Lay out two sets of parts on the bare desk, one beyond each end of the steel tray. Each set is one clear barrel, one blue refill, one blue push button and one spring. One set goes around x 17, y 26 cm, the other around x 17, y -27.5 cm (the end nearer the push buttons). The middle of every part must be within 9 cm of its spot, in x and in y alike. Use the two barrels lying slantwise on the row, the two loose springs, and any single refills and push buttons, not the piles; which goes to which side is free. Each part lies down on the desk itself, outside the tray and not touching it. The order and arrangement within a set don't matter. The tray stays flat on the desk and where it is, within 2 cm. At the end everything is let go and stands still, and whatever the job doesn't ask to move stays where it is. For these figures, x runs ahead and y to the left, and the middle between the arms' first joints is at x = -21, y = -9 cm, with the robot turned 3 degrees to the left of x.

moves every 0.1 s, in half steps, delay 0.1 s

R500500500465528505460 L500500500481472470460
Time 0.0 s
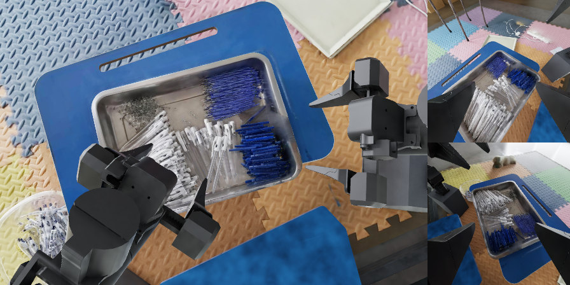C579 R539623277423564509512500599086 L491622269541564565583503445087

R500500500430556508460 L500500500462446440460
R500500500447542507460 L500500500451432425460
R500500500483514502465 L500500500451432425463
R502502501502498499486 L499500502451432425484
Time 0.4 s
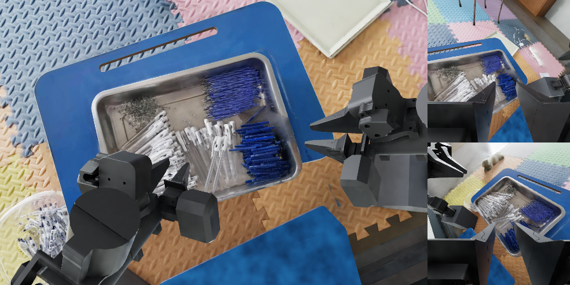C579 R539623278424564510537530588023 L491622269541564565590460482024

R500498500502500501493 L498500501451430425493
R500500500500500500506 L498498499470458455507
L500500500491486485500
hold
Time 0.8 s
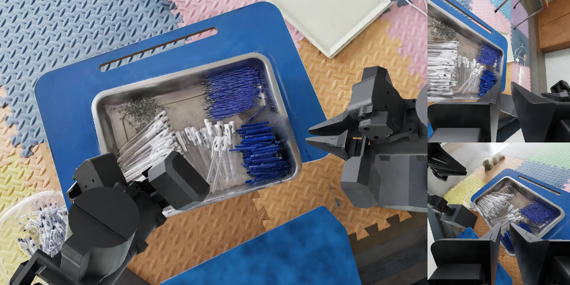C579 R539623277424564510536529589013 L491622269541564565566430528014

hold
hold
hold
L499500502498500499500
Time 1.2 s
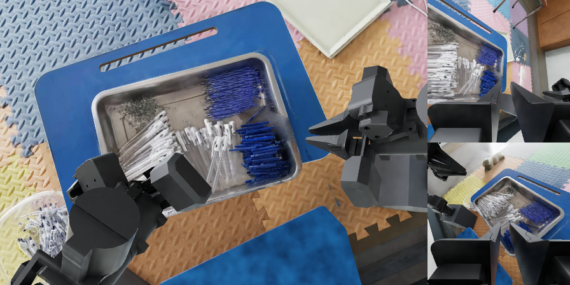C579 R539623278424564510536529589013 L491622269541564565567430526013

L501506511494498500500
L507514522487494503500
L510524534480490505500
L511534544473488507500
L512544551469486508500
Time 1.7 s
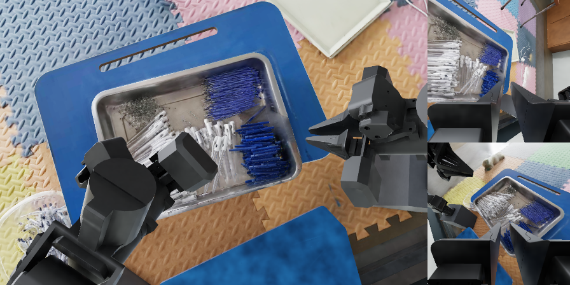C579 R539623278424564510536529589013 L493626275535573558567437539013

L510556556466484510500
L508566558464480509500
L505576559462478511500
L501584558460478512500
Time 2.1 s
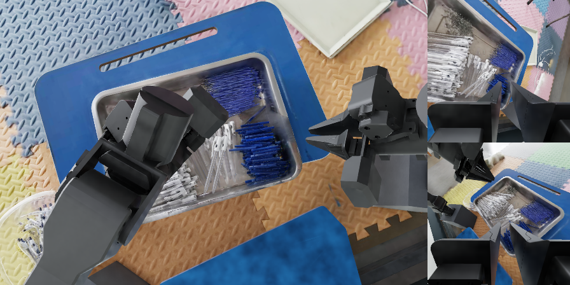C579 R539623278424564510536529589013 L495639287523588542564454562013

L498590553460478512500
L496592547462478511500
L491594541464478511500
L489592532466478512500
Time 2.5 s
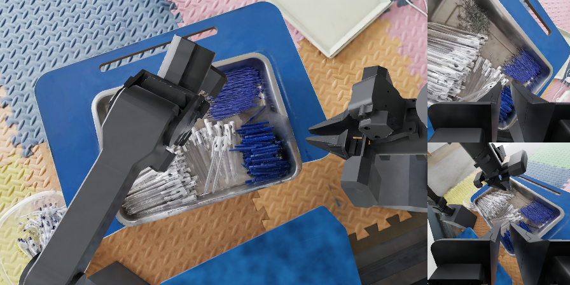C579 R539623278424564510536529589013 L494655295511597523557475578013

L487586526470480511500
L485576517475482510500
L486564513479486509500
L490548506484490506500
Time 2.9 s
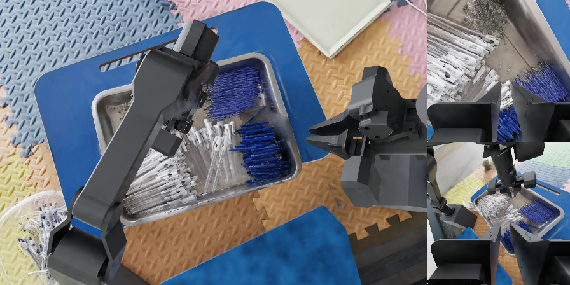C579 R539623278424564510536529589013 L491673300501600502546498589013

L493528502491494504500
L498512501
hold
hold
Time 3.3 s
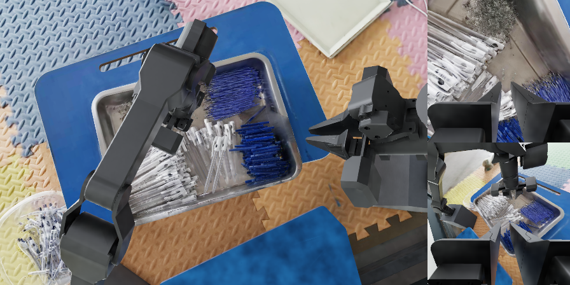C579 R539623278424564510536529589013 L490677300499600499544502590013

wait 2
L498504499
L498506501
L498510499
L498510499
L498510499
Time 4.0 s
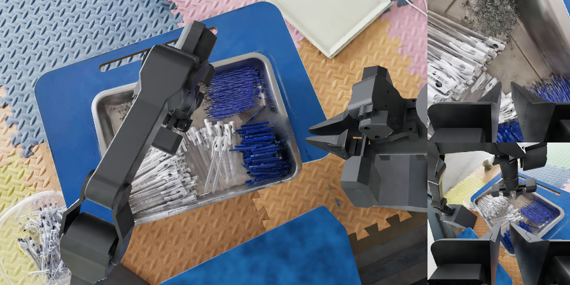C579 R539623278424564510536529589013 L489679300499600498543502590013

L499508502
L498508501
L498510499
L496510499
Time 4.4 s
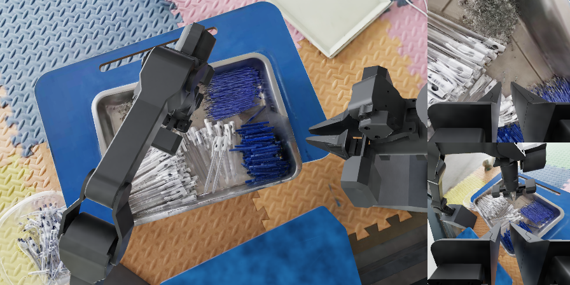C579 R539623278424564510536529589013 L489681301499600498543502590013

L500508500
L500504500
L499506498
L499510498
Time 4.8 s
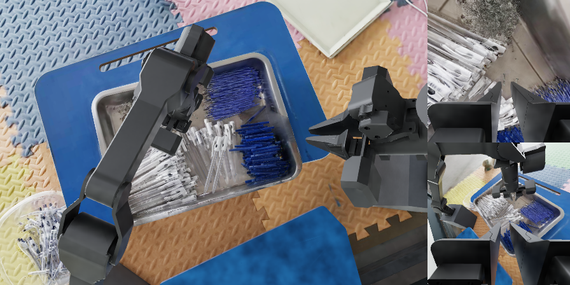C579 R539623278424564510536529589013 L489682301499600498543502590013

L498510499
L500510500
L500508500
L500510500
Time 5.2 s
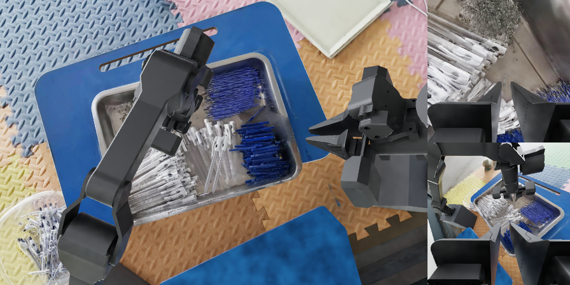C579 R539623278424564510536529589013 L489683301499600498543502590013

L500510500
L498510499
L498510499
L500510500
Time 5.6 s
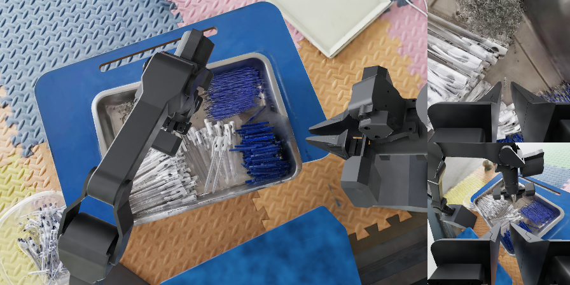C579 R539623278424564510536529589013 L488686301499600498543502590013

L500506500
L500506500
L500506500
L500506500
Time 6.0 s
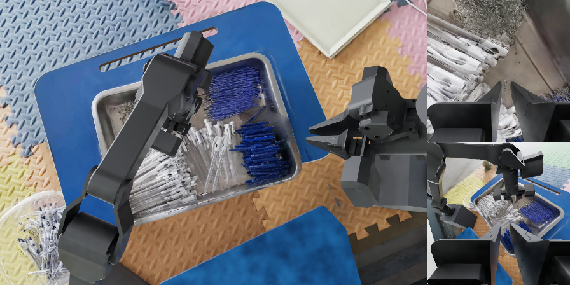C579 R539623278424564510536529589013 L488687301499600498543502590013

L501506498
L501506498
L498508499
L500508500
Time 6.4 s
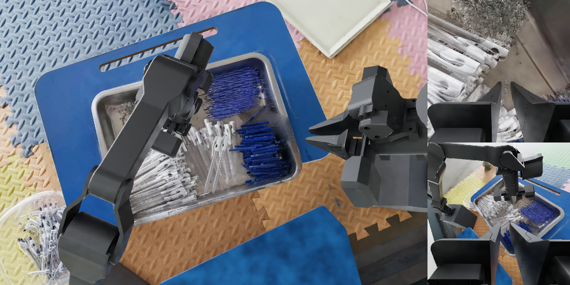C579 R539623278424564510536529589013 L488688301499600498543502590013

L500508500
L500506500
L501508498
L500500500
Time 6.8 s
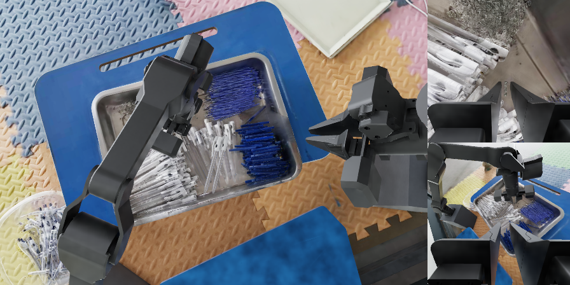C579 R539623278424564510536529589013 L489688301499600499543501590013

L500500500
L500500500
hold
hold
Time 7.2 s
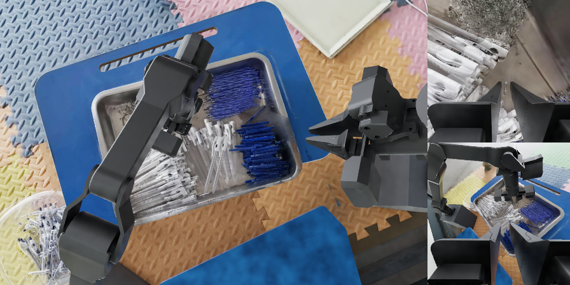C579 R539623278424564510536529589013 L489688301499600498543502590013

L500500500500500500487
L500500500500500500487
hold
hold
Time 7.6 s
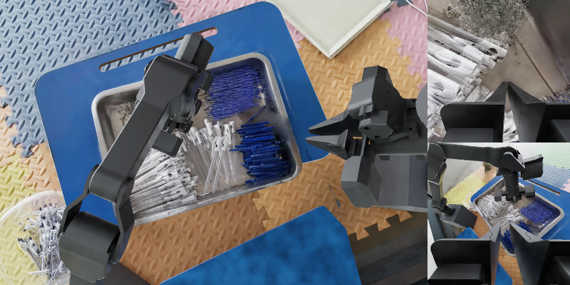C579 R539623278424564510536529589013 L489688301499600499543501590002

L499482498
L499460498
L487448501
L476442504502502501498
L468442504
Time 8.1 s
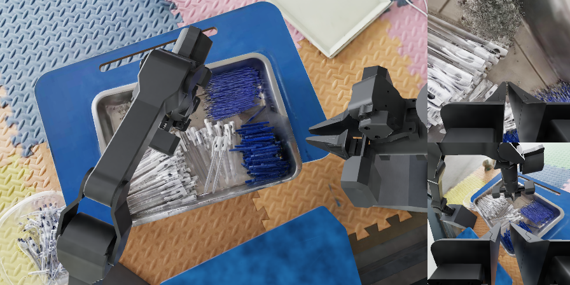C579 R539623278424564510536529589013 L486680301499600498543502590002

L468442502
L481466501
L496486501
hold
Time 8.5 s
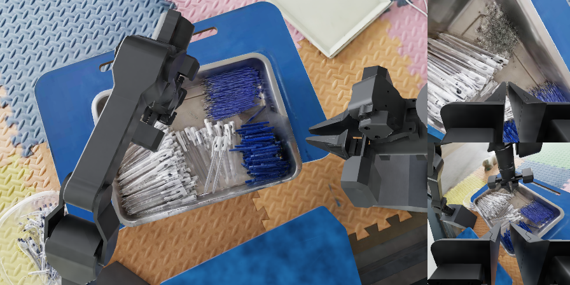C579 R539623278424564510536529589013 L482672301499600498544502590002

hold
hold
hold
L484498506
L441500520
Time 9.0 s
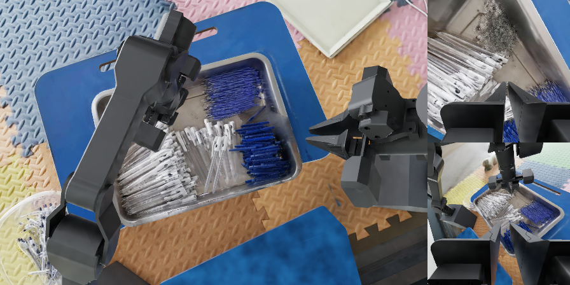C579 R539623278424564510536529589013 L482672301499600498544502590002

L388500533
L343498538
L317500529
L310500516
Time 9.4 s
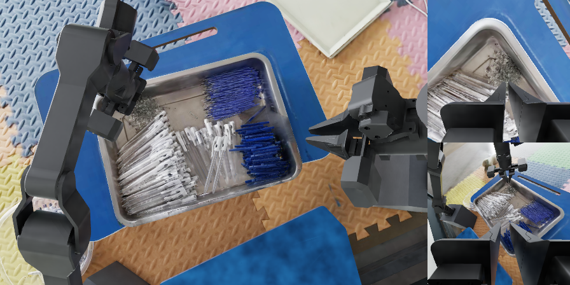C579 R539623278424564510536529589013 L458672307500600498544502590002

L324498500499502502498
L357498492
L414498490
L466498495
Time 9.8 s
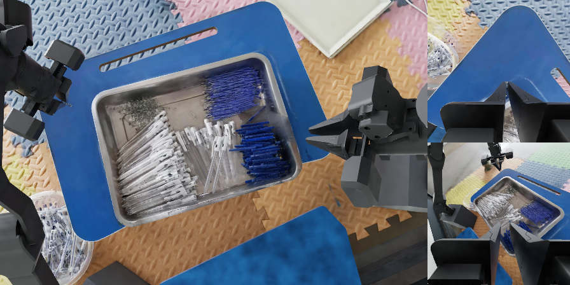C579 R539623278424564510536529589013 L424672307500600498544502590002

L496500499
hold
hold
hold
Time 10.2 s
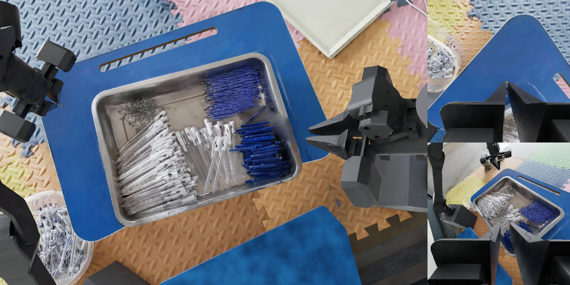C579 R539623278424564510536529589013 L424672307500600498545502589002

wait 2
L499520502
L500566506
L501602504
L500590500
L501542498
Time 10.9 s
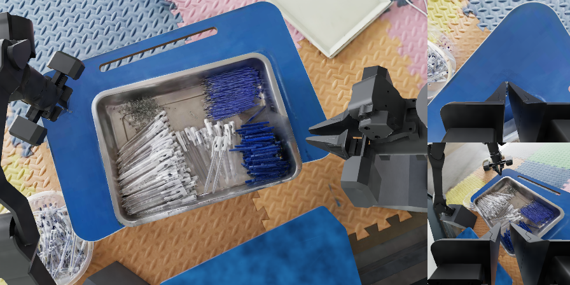C579 R539623278424564510536529589013 L424686307500600498545502589002

L502508501
hold
hold
hold
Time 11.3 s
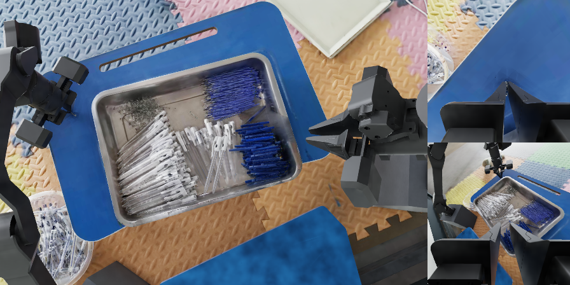C579 R539623278424564510536529589013 L424689307500600498545502589002

hold
L500500500500498500514
L500498500500498500514
L500500500500500500512
L500496500
L500480500
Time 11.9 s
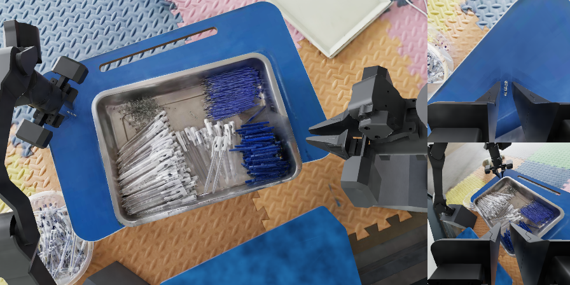C579 R539623278424564510536529589013 L424689307500600498544502590016

L501464498
L514438493501516502500
L528424487503532503500
L538418483503540503500
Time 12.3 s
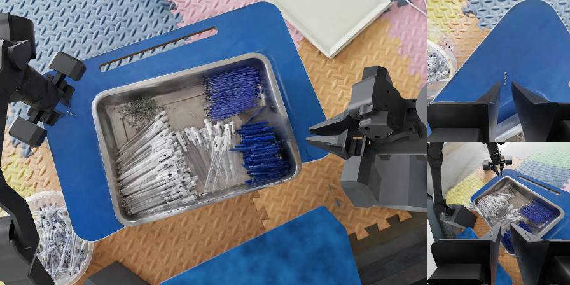C579 R539623278424564510536529589013 L426680306500600498550501587016

L539418483503540503500
L540420480503538503500
L540418482504540501500
L541418484512536503500
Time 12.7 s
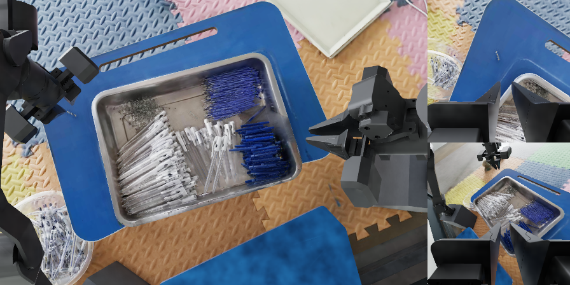C579 R539623278424564510536529589013 L434663303499600502572500569016

L542420482516530502500
L526454488512516503500
L507484498504506501500
hold
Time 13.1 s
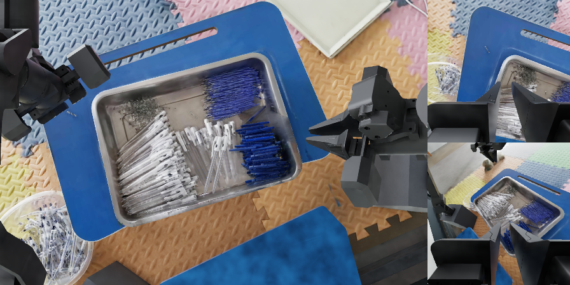C579 R539623278424564510536529589013 L441650301499600510583496556016

hold
hold
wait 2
L516506502500504500500
L560520501501520502500
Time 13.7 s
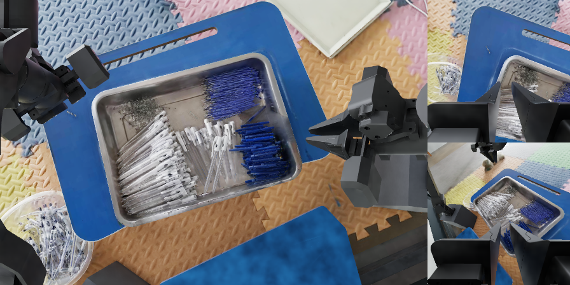C579 R539623278424564510536529589013 L441651301499600509583496555016

L617542494501542502500
L663560479501558504500
L687570456501568504500
L692576428502572507500
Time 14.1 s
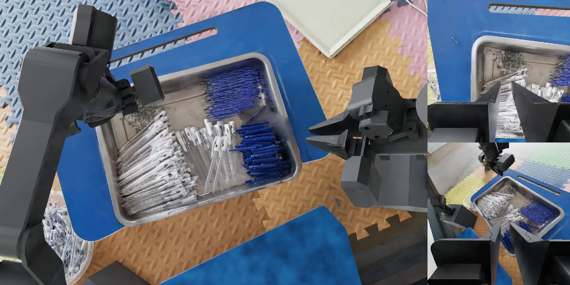C579 R539623278424564510536529589013 L465660298500599510596497528016

L677576408502570507500
L646568400503564505500
L606552412503550503500
L561532441502532501500
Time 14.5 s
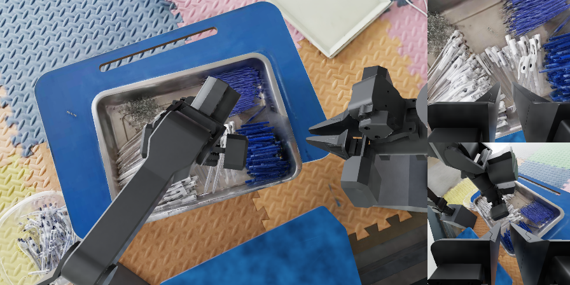C579 R539623278424564510536529589013 L498674280501599511598501481016

L523512475502512501500
L503500497
hold
hold
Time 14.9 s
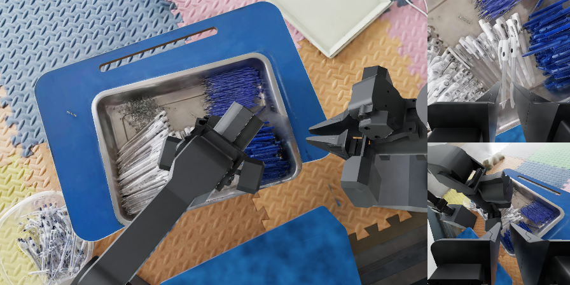C579 R539623278424564510536529589013 L504677275502599512596501472016

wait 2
L499504502
L499508504
L499510502
L499510502500502500500
L499510502
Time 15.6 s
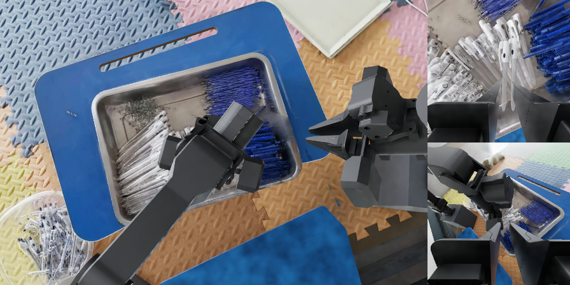C579 R539623278424564510536529589013 L504678275502599513596501472016

L499508504
L499508504
L499510504498502499500
L499510502
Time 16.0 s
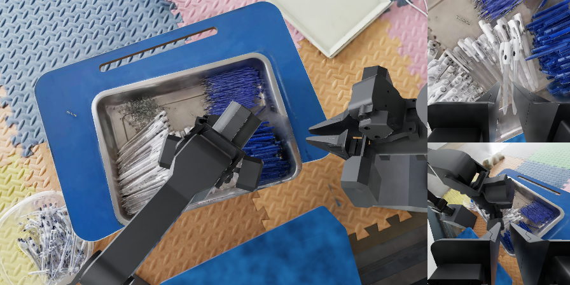C579 R539623278424564510536529589013 L503679276502599513596501472016

L499506502
L500506500
L502508501
L500510500
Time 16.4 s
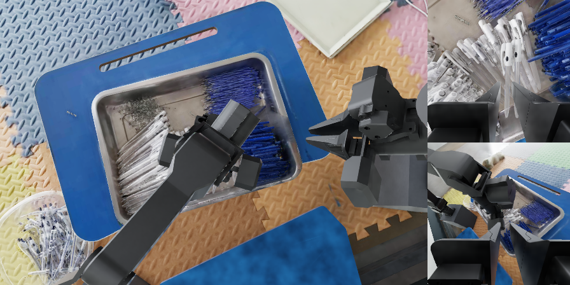C579 R539623278424564510536529589013 L503681277502599512596501471016

L501510498
L501508498
L502508501
L500508500
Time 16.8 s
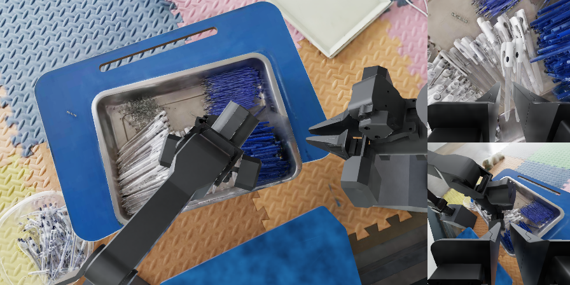C579 R539623278424564510536529589013 L503683277502599512596501471016

L498504499
hold
hold
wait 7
L500500500500500500484
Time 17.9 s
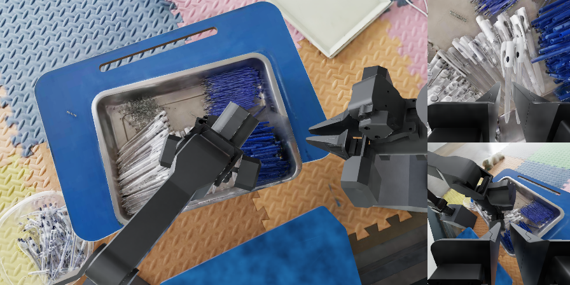C579 R539623278424564510536529589013 L503683277502599512596501471016

L500500500500500500484
L500500500500500500494
L500500500500500500494
L500480500500500500494
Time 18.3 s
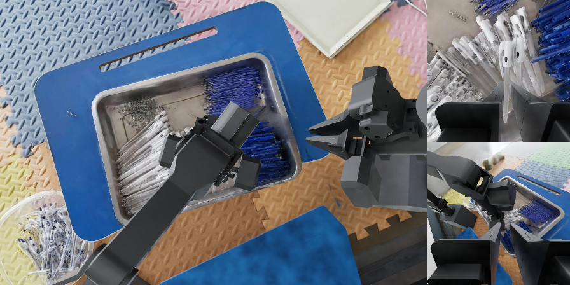C579 R539623278424564510536529589013 L503683277502599512596501471006

L498460499
L481434501501484498494
L462420504501468496494
L472446505501476496494
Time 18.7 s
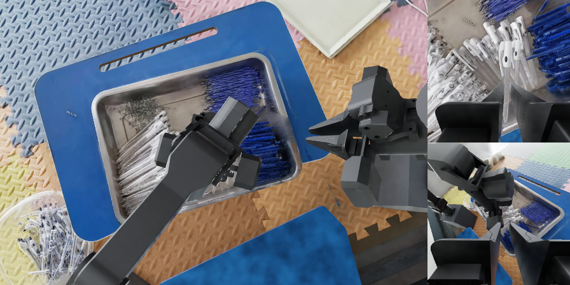C579 R539623278424564510536529589013 L500672277502599512598500481006

L491482502501492498494
hold
hold
hold
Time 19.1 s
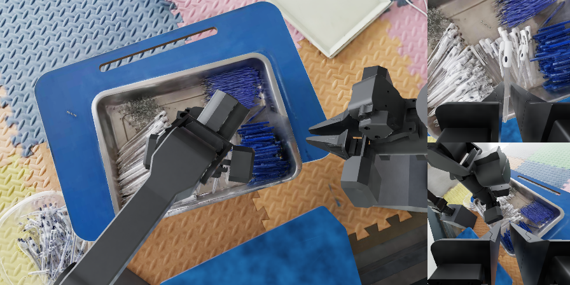C579 R539623278424564510536529589013 L499669277502599513599500484006

hold
L491500504500498500494
L462500517500492500494
L422498531500484500494
L386496540499476498494
L361498540499472498494
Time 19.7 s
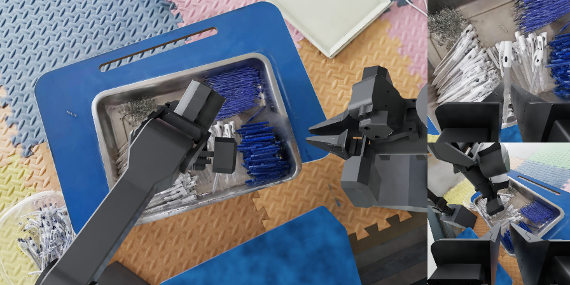C579 R539623278424564510536529589013 L488669281502599512600499492006

L345496532501468496494
L338498518501468496494
L342498502501468496494
L356500491501470498494
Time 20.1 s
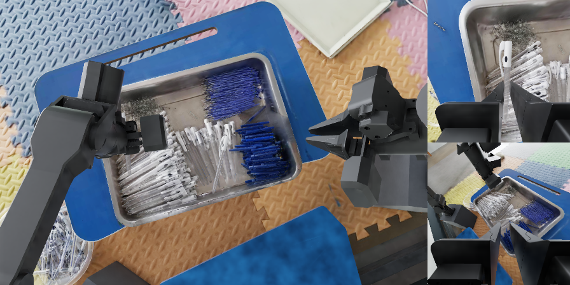C579 R539623278424564510536529589013 L457669286502599512599497514006

L380498485501474498494
L408500480501480498494
L448498486502488499494
L481502495
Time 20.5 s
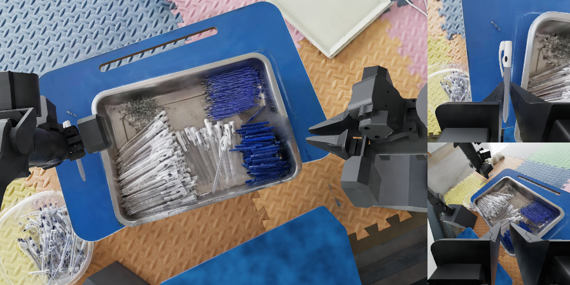C579 R539623278424564510536529589013 L434669282501599513595495531006

hold
hold
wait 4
L499522502
L500576506
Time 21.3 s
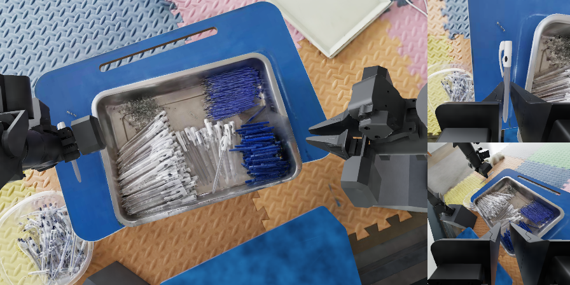C579 R539623278424564510536529589013 L434669282501599514595495531006

L499618502
L499602496
L501548496
L500508500
